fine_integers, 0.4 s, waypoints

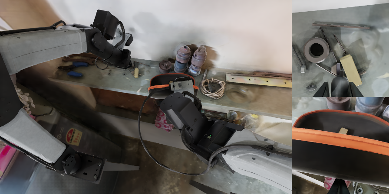R 277 -4 88, 74 28 -61, 36 -93 1, 0. L 409 218 71, 37 -20 -91, -16 -98 15, 18. Camera 54 -3 554, 41 20 -89, 23 -97 -11
27730,-375,8846,-26404,-4993,-13046,0,40918,21849,7072,28960,-1920,5799,1823

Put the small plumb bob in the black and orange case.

27737,-368,8871,-26395,-4977,-13063,0,37718,17293,8066,27951,-436,2650,1420
